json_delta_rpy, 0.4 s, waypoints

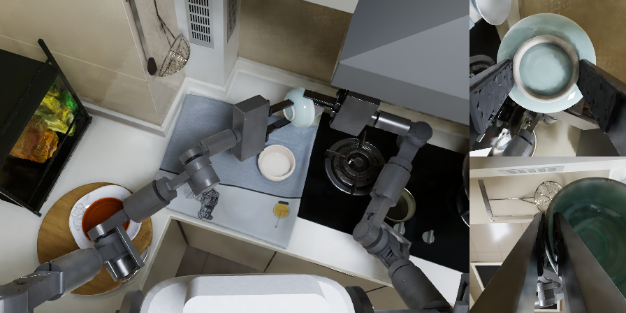R 608 -200 291, 35 94 4, -3 5 -100, 6. L 581 -145 250, 52 -81 -26, 40 -4 92, 54. Camera 12 32 1244, 40 -3 -92, -2 -100 2

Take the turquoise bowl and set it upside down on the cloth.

{"right": {"position": {"x": -0.1, "y": 0.0, "z": -0.1}, "rotation": {"roll": 0.1, "pitch": 0.0, "yaw": 0.0}, "grip": 0.30}, "left": {"position": {"x": 0.6, "y": 1.0, "z": -1.9}, "grip": 0.14}}
